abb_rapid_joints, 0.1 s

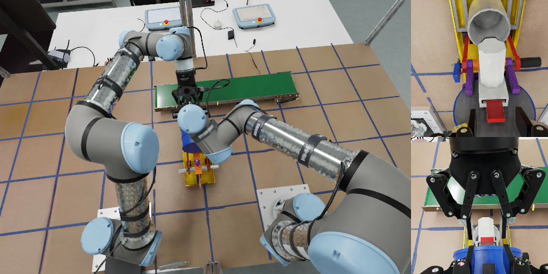R joints 128 -90 114 -145 -110 33, 430 15 279, 58 1 -82, 1 -100 0, 34. L joints -110 -124 -62 -117 80 -17, 475 16 230, -56 -2 -83, 2 -100 1, 46. Camera -36 -11 1019, 42 -3 -91, -11 -99 -2
T_ROB_R: MoveAbsJ [128.3,-90.5,114.0,-144.9,-109.6,33.3], vmax, fine, tool0;
T_ROB_R: g_MoveTo 34.2;
T_ROB_L: MoveAbsJ [-109.9,-124.1,-61.9,-117.0,79.5,-17.1], vmax, fine, tool0;
T_ROB_L: g_MoveTo 46.1;

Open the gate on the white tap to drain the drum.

T_ROB_R: MoveAbsJ [128.4,-90.1,114.8,-146.1,-109.6,33.3], vmax, fine, tool0;
T_ROB_R: g_MoveTo 33.9;
T_ROB_L: MoveAbsJ [-110.0,-123.8,-62.9,-116.5,79.4,-17.2], vmax, fine, tool0;
T_ROB_L: g_MoveTo 46.4;
